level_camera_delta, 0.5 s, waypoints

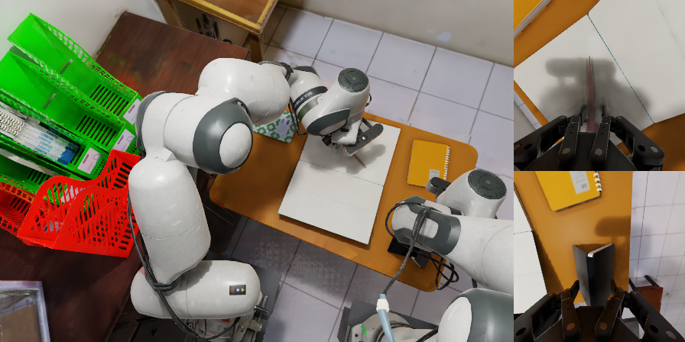R 298 1050 111, -9 98 -17, 88 0 -48, 69. L 108 1093 422, -1 100 -4, -82 -3 -57, 36. Camera 1113, -14 95 29, 99 14 0

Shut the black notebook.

R503503507503499499501 L504505504504498499501
